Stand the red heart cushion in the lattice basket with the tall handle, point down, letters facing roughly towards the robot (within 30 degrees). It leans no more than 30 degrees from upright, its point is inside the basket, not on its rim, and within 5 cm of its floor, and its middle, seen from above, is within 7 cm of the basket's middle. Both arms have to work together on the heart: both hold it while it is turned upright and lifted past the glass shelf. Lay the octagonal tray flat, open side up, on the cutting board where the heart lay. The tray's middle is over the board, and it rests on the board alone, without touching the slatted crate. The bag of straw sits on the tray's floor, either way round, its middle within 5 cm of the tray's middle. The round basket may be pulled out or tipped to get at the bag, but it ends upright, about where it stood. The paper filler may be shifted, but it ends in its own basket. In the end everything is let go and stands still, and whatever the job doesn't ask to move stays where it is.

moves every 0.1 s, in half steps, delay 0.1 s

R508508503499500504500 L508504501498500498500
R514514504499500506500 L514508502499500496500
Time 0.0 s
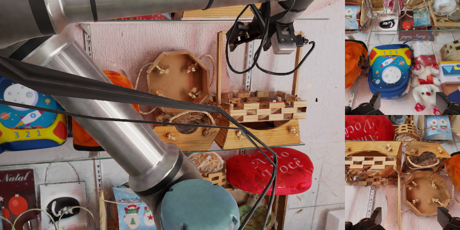C517 R552520446484553583402500482088 L370523415487555582401499485087

R535536512495500515500 L535518508496502489500
R552554516492500523500 L553526511492504485500
R583586527488500537500 L582542517490506476500
R606610533486500546500 L606556523485506467500
R631634541483502558500 L631570527482508461500
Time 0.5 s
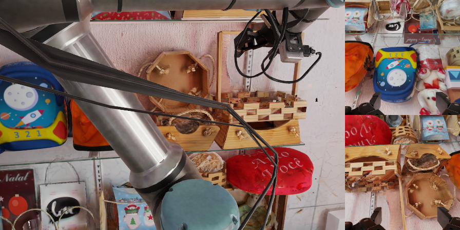C517 R559528449478554582402488482088 L378526417493558581401506487087

R649654546481502566500 L649580532479508454500
R660666550478502571500 L661584534477510452500
R668674553478502575500 L667588533478510450500
R669678555477500577500 L671588533476510448500
R671680556477500577500 L673590534476510448500
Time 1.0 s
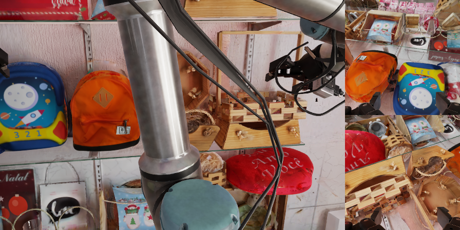C517 R583551456460551576413452486088 L401538422512566574405529489087

R671682556477500577500 L673590534476510448500
R671682556475500577500 L673590534476510448500
R672684554475502577500 L673590534476510448500
R672684554475502577500 L673588534476510448500
R667684555478502575500 L673588534476510448500
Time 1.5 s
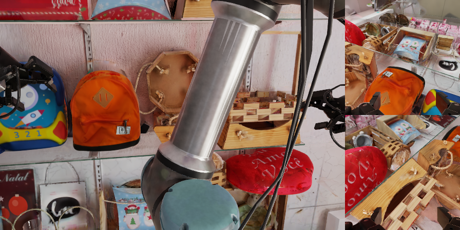C517 R609578464442539571439421494088 L427552427534568564416553489087

R663682555478502573500 L673588534476510448500
R645680556481502566500 L673590532476510448500
R629678555482500560500 L673590532476510448500
R601678555486500546500 L671590531476510446500
R576676555490500537500 L671588531476510446500
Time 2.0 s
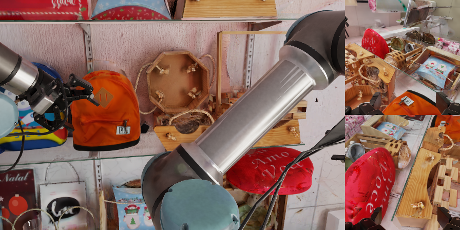C517 R632604472431524568471405504088 L453565433556563554433572485087

R548666552492500523500 L663584530478510448500
R529658549495500515500 L657580529479510452500
R513636543497500508500 L638570526482508459500
R506618537 L620562521484508463500
R501590529 L591548517488506472500
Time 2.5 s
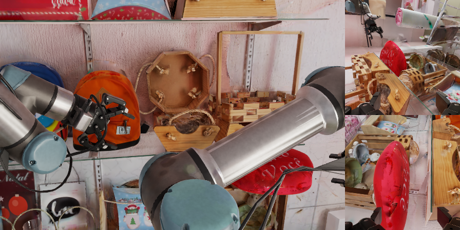C517 R638627480429519567480402507088 L476577438573552545452585479087

R500566522 L567536511491504478500
R500542514 L543522507494504487500
R499526508 L526512504495502491500
R499514506 L516506503
R499508504 L508502501
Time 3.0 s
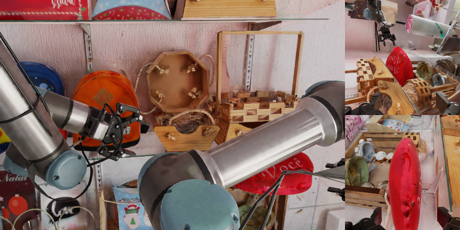C517 R638635482429519567480402507088 L484581439578547541459588476087

R500506502 L504502501
R500504502
hold
hold
hold
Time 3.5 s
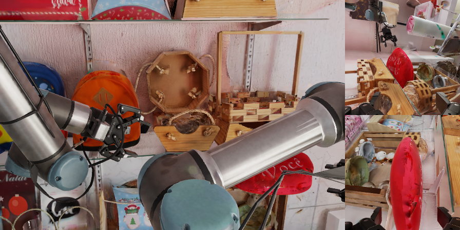C517 R638636482429519567481402507088 L485581439578547541460588476087

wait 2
R495500505
R488502510
R472508526
R455512539500498500500
R438514557
R426514569500496500500
R424516573
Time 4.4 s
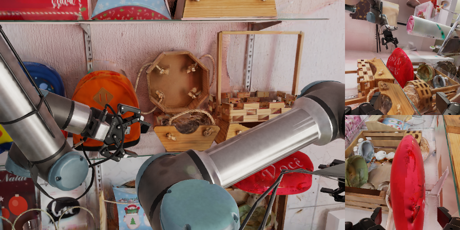C517 R633638487428519567481402507088 L485581439578547541460588476087

R424516573500496500500
R436512561
R450508547
R467504531
R481500517
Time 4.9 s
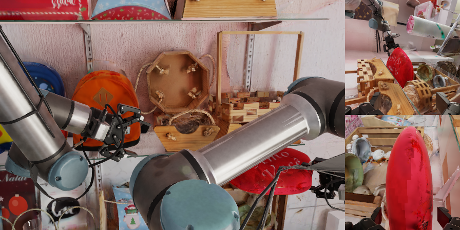C517 R622641497427519566481402507088 L485581439578547541460588476087

R491498509
R495496505
R498494502
R500494502
R500496500
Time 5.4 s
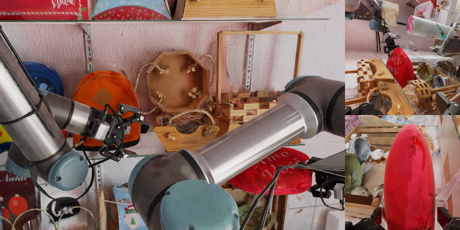C517 R621641498427519566481402507088 L485581439578547541460588476087

hold
hold
hold
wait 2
R500500500500498500460
R500500500500498500460
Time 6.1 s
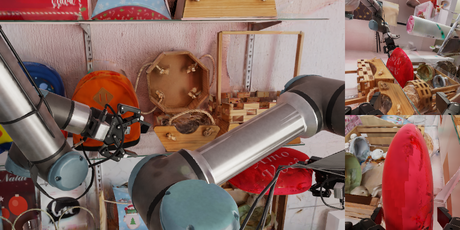C517 R621641498427519566481402507088 L484581439578547541460588476087

R500500500500498500460
hold
R498506500500500500460
R498504500500500500460
R498504500500500500460
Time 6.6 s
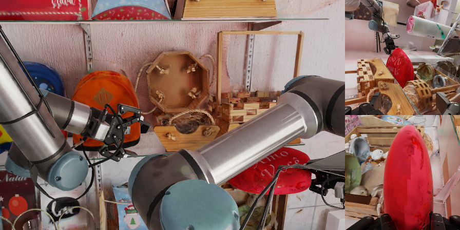C517 R621640498427519565480402506049 L484581439578547541460588476087

R498504500500500500460
R500502498500500502460 L506506503502502500500
R503500496499500504490 L512514504502504498500
R506496489499500508490 L527534510503508494500
R511490482496502510490 L540552517504512490500
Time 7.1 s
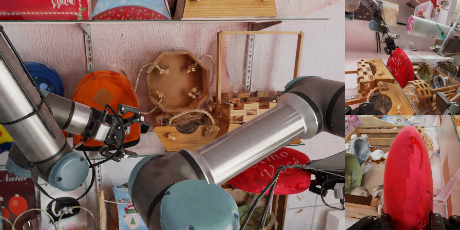C517 R621641498426519565481402506049 L485582439579546541460589477087

R515486460496502512490 L560580528507520483500
R520482440496504514490 L577604535507526479500
R520480412496506512490 L594628543510532473500
R522476388496508512490 L606648547511536469500
R514474364499510508490 L614658549513538468500
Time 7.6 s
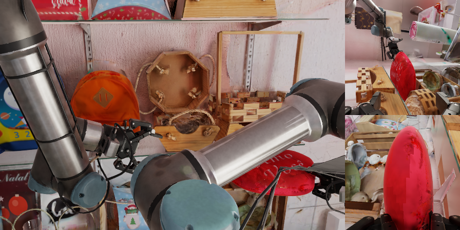C517 R622640490426515566488401509049 L497596445588536532467593485087

R506472347499510504490 L616664549514538466500
R486476336500510502490 L616656547511536469500
R471476329500510500490 L614648547511532471500
R449478326500510500490 L613628542508526477500
R433480323500510498490 L611612540507522483500
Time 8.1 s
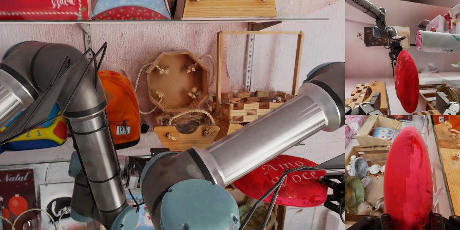C517 R621637466429513569491401510048 L515618453597519516481598495087

R424482330500510498490 L606588535504516488500
R421484337500508498490 L600568530503510492500
R427486359500508498490 L587550526501506496500
R434486378500506498490 L576538520
R450488409 L556528515
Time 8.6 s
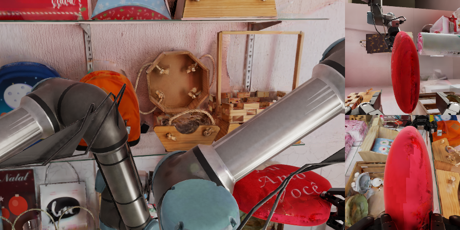C517 R610636442432514572491401510048 L529629458598514510486599499087

R462490431 L543520511
R479492456 L527514506
R490492474 L517508505
R496494485 L510506502
R501494492 L506504501
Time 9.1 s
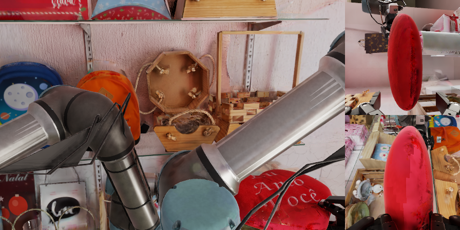C517 R605635434433514573491401510048 L534631459599514510486599499087

R503494496 L502504500
R504494499 L502504500
R504494499
R502496498
hold
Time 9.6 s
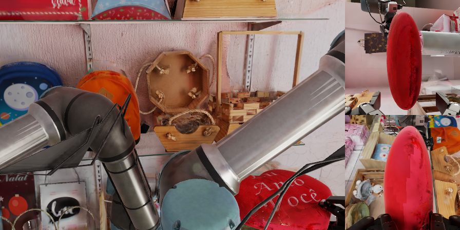C517 R605634433433514573491401510048 L535632459599514510486599498087

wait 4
L506500501
L512500502
L532504505
L549506508
L569510511
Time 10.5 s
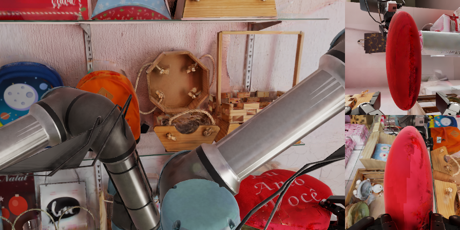C517 R605634433433514573490401510048 L537632460599514510486599498087

L585512514502502500500
L589512514
L589512514
L573510512500502500460
L557508509500502498460
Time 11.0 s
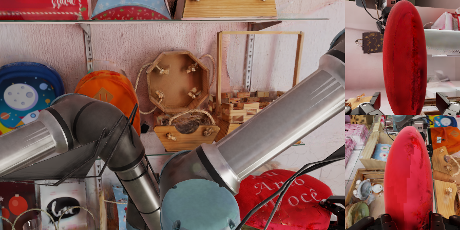C517 R605634433433514573490401510048 L549634462599514509486599499087

L538506506500502500460
L522504503
L512502502500500500460
L506500501500500500460
L505498497500500500460
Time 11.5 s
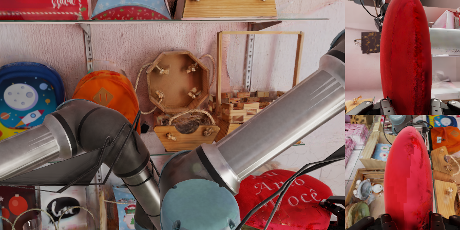C517 R605634433434514573490401510048 L554635463599514509486599499048

L505498497500500500460
R498496500502500502490 L505492497502500500460
R498494500506500503490 L503486496506500501460
R496486499512500504490 L502466498512500502460
R494478499517500507490 L502450500517500505490
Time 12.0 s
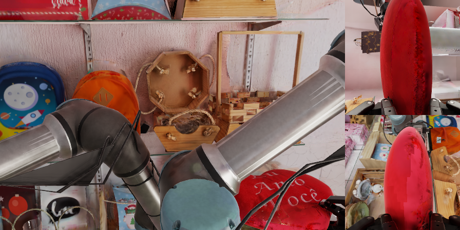C517 R605634433433513573491401509048 L554634463599514510486599500045

R490468500527498508490 L502424502527500506490
R486460500535496510490 L499402504535498510490
R482446501545496511490 L499372504547498512490
R477436504555494513490 L499350504555498513490
R472426510563492512490 L499328504563500514490
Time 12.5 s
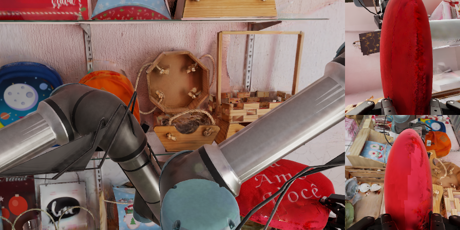C517 R603628433432497574495400492048 L553621464598517514481597517045

R469416515567492511490 L500312502567500513490
R466410523571490509490 L500302500571502511490
R465404529574490508490 L500298498571502511490
R463402539574492506490 L499298496571502509490
R462398545574494506490 L499298494571502509490
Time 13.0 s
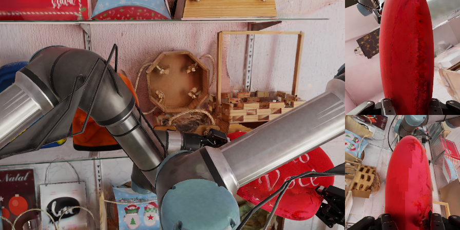C517 R598616436430469564501410457047 L552593466596517521475583549045

R462396551572496503490 L499300492571504509490
R461394555570496503490 L500304490569504509490
R460390558568498503490 L502306490567506509490
R458386562567498501490 L502310488565508508490
R457382564565500498490 L502314488563508510490
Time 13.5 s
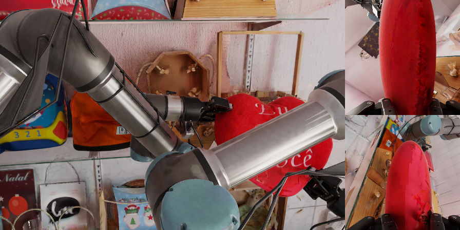C517 R593602443429449548504429429047 L551565467596513525472561574045

R459378568565500498490 L502316488561510510490
R458374570563500496490 L502320486560508508490
R460372575561500496490 L500324486560506506490
R459368577562500494490 L499330484558506503490
R459364580560500493490 L496334485558504503490
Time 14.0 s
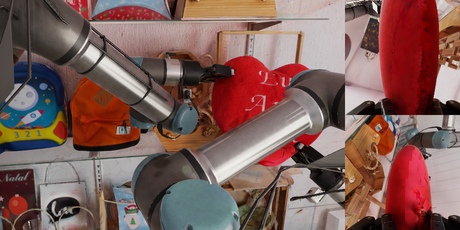C517 R587584453428437528503456410047 L551537466596508525473533591045

R459366580558500493490 L496342485556504503490
R459366580556500495490 L498348488554504505490
R462376575551502496490 L500364488548504506490
R465386567545502497490 L502378490543504509490
R469404556539502498490 L502402490535502508490
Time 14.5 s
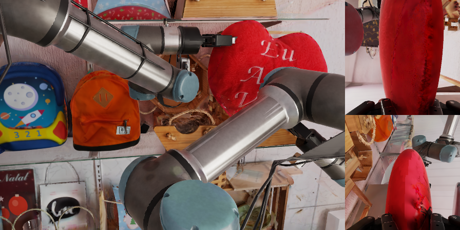C517 R582565465426433509501485401047 L550513464597502525474504597045

R472418548533502497490 L503420492529502509490
R480436535525502498490 L503442492521502507490
R483452528518500499490 L503460494515502506490
R489468517510500500490 L503478496510502504490
R494478511506500499490 L505490497
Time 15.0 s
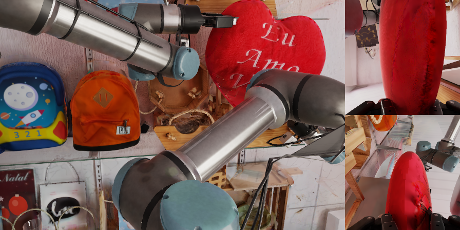C517 R578553472425433499500501400047 L550500463597501525475488596045

R497486506 L504500499
R497490504 L504504499
R498492502 L502506498
R498494502 L502508498
R498494500 L502508498
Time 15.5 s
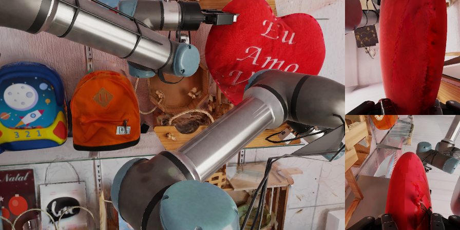C517 R578552472425434499500502400047 L550498463597501525476487596045

R500494500 L502508498
R500494500 L502508498
R500494500 L502508498
R500494500 L502508498
R498494500 L502508500
R498494500 L502508500
R498494500 L502508500
R500494500 L502508500
R500494500500500500530 L502508500
R500496500500500500530 L502508500
R500496500500500500530 L502508500
R500496500500500500530 L502508500
R504502503500500500525 L502506500
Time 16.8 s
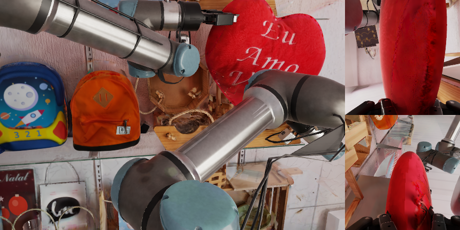C517 R578552472425433499500502400068 L550499463597502524476487596045

R508508503500500500510
R519526505
R531544509
R544560505500502498500
R553572500 L502498498504500501490
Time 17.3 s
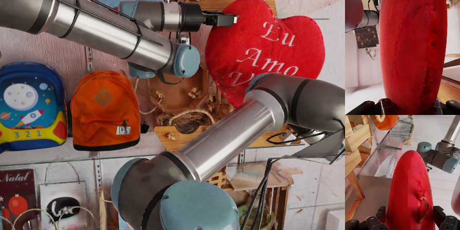C517 R579554473425433499500502400077 L550499463597502524476487596045

R552568478499510494500 L504496501510498500490
R549562459497518491500 L506494501514498498490
R543548434494526487500 L510492504523498498490
R538536417492534485500 L514490504531496497490
R533514418493538481460 L517492507537496496490
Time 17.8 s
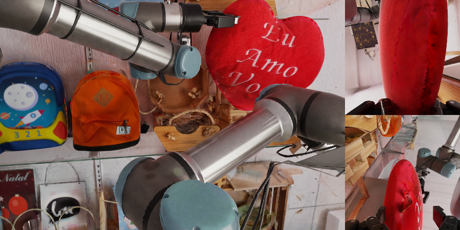C517 R587564468423436506492501400077 L551499463597500525476481595045

R530500424491542480460 L521496507543494497490
R531482444491544478460 L525504510547494497490
R532468463489546478490 L529512511549492500490
R534456477489548478460 L532526515546490501490
R534450487490548476460 L536538518544488501490
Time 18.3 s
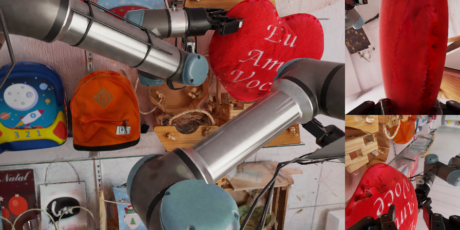C517 R592563459420446526470498405037 L555500465596493527473460587045

R535446494490550476463 L537552522540488502490
R537444496492550476463 L536562526536488502490
R534444501491548478473 L533570534528490500490
R532444505491544478488 L530576541520492499490
R520446517493536483500 L524574552509494495490
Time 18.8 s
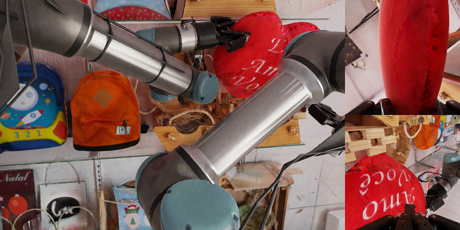C517 R597555458423456546449498414001 L560508468595489530469445577045

R508446528494528487500 L520570562501498494490
R496446540497518491500 L517558574487500490490
R486446550499510494500 L511548585478500488490
R477448557499506496500 L508536588466502484490
R474446563 L504526592458502483490
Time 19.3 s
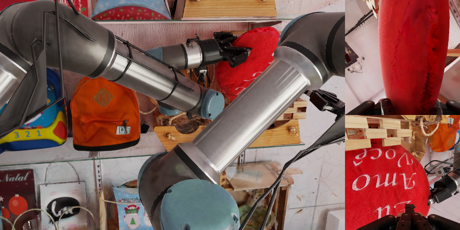C517 R598547464428462558438499422000 L564519479594486532466449579045

R471448566 L500518591452502482490
R471450570 L496510588448502482490
R472456574 L493506582446502481490
R473458579 L492502578446500481490
R474464585 L492504565450500482490
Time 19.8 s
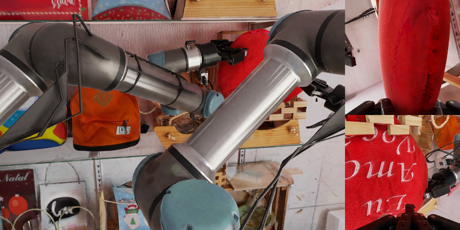C517 R594540473428463559437500422000 L563520490593485534463471588045

R476470587 L493506556456500485490
R479472584 L493508543465500488490
R479474580 L495508534473500492490
R484480564 L497506522483500495490
R488486551 L498504514490500498490
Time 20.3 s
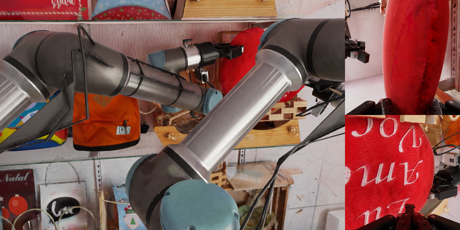C517 R590534486428463559437500422000 L563521498592486537462494592044

R493492533 L498502510
R495496519 L499502506
R498500510 L499502504
R499502506 L497502504
hold
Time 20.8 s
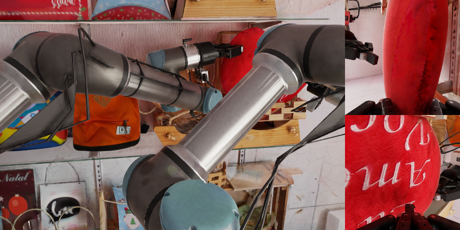C517 R589533490428463559437500422000 L562521499592486537462496592044

hold
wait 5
L500500498498500498490
R502500500 L500500498496502497490
R504500503 L502500498492504497490
R504500503 L502500498488508496490
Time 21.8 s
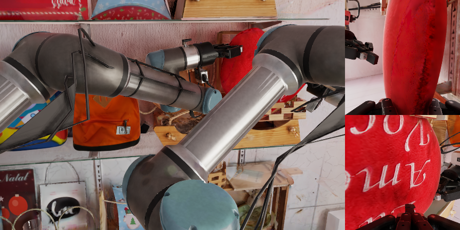C517 R589534491428463559437500422000 L562521499592486537462497593044

R505500505 L502498498488508496490
R505500505 L500498500490508496490
R507500507 L500498498494506499519
R507502507 L501498496496504499519
R507502507 L493498493498502500519
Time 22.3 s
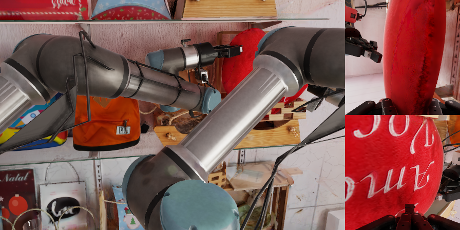C517 R590534491428463559437500422000 L562522499593487534466503594043

R507502507 L487498492500500500519
R505502507 L464502484500500500514
R503500505 L443498477
R503500505 L420502467
R501500504 L405504459
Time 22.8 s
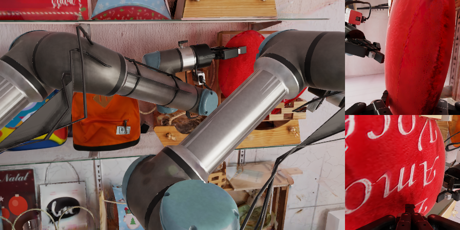C517 R591534492428463559437500422000 L559523497593487534466503594062

R498500510 L402508442
R495500515 L405512426
R495500521 L419514414
R492500527 L432516406
R491500531 L450512419
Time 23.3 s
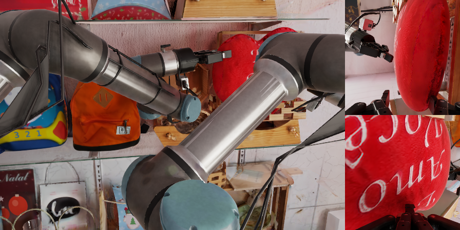C517 R590534494428463559437500422000 L546526489593487534466503594062

R491500533 L466508432
R491500533 L479502452
R491500533 L489498470
R492500527 L495494483
R493500521 L497492491
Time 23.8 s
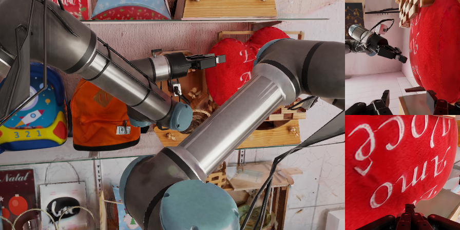C517 R589534499428463559437500422000 L540528480593487534466503594062

R496500514 L499492496
R497500508 L498492498
R499500504 L500494498
hold
hold
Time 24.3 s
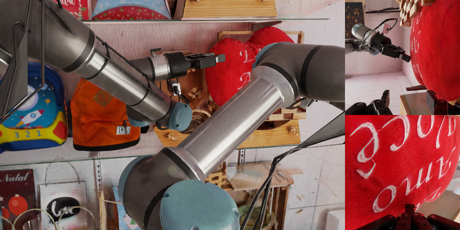C517 R588534501428463559437500422000 L540527479593487534466503594062

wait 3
L498502502498498498500
R500500498 L493502503494498497500
R501500492 L483502503489496492474
R504500486 L473502504482494487474
R510498465 L459500506475490480474
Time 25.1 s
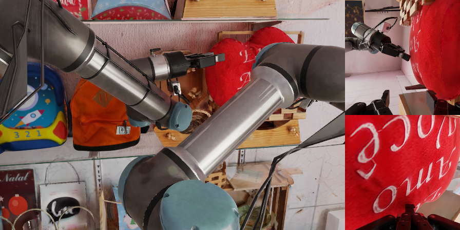C517 R588535501428463559437500422000 L539527479592486536465506593062

R515494444 L448498508468488475490
R516508413498498498529 L438498508462486470489
R518522389497498493529 L434498510459484467500
R502560377490496484529 L430498509457484467500
R484594372484494475529 L428498509457484467500
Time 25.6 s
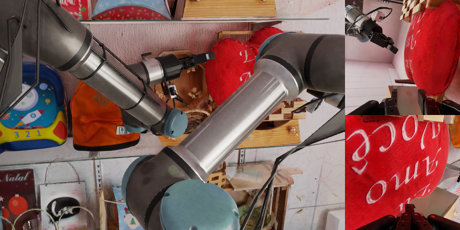C517 R591536490427464559437500422013 L531527480587480545461528588036

R463634375477492466516 L428498509455484466500
R446664380472490459500 L426498508455482464500
R434688396469488454500 L427498511455482464500
R425700411467488450500 L427500511455482464500
R415710438467488450500 L429500515455482464500
